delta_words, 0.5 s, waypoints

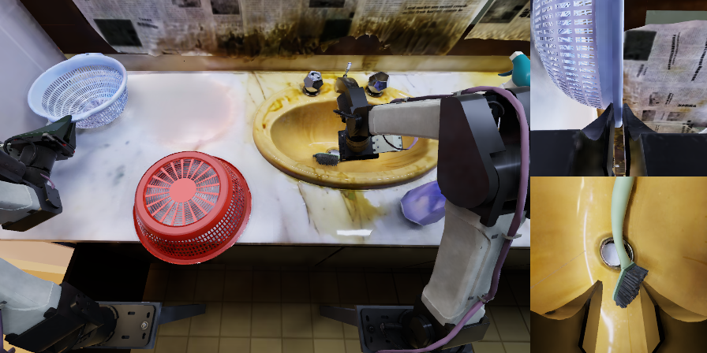R 249 609 407, 36 88 32, 2 33 -94, 39. L -493 452 390, -15 3 99, -1 -100 3, 8. Camera 558, 0 89 46, 100 0 0

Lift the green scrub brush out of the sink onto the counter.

R right 10 down 44 away 15 tipnear 2 ccw 7 tipleft 2 close 1 L right 7 up 7 near 4 tipaway 2 cw 2 tipleft 1 open 27
